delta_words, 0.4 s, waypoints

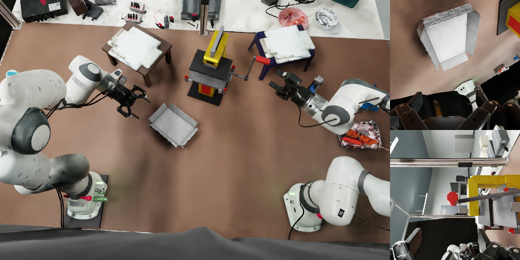R 342 916 577, -76 0 66, 0 100 0, 88. L -215 1074 492, 75 55 -36, 62 -39 68, 88. Camera 1286, 2 94 35, 100 -2 0

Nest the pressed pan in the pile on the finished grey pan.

R right 0 L near 3 tipaway 0 close 1
